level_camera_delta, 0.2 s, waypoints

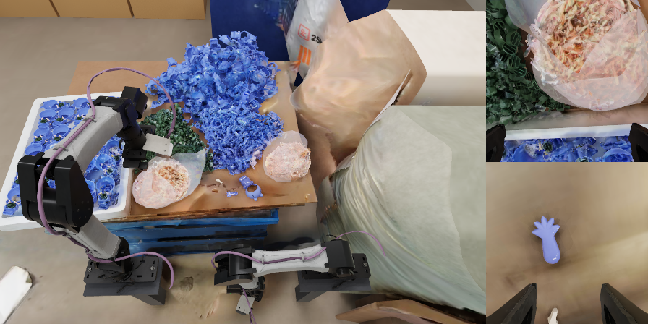R 61 1280 195, -4 100 2, -94 -5 33, 45. L -283 724 499, 2 99 15, -5 15 -99, 88. Camera 1335, 2 83 55, 100 -3 0

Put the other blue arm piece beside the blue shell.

R511501497499498496499 L500500500500500500501
